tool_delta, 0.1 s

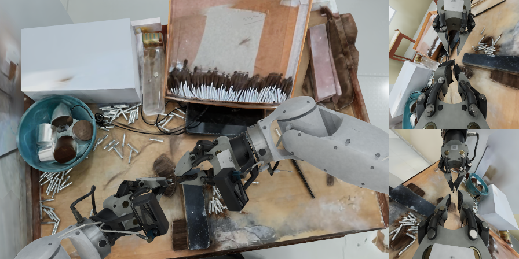R -28 723 89, -92 22 -34, -40 -50 77, 16. L -65 732 74, 66 41 62, 41 50 -76, 1. Camera 837, 0 97 24, 100 0 0

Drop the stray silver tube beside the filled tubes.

R500499509500500501501 L500500500500500500499
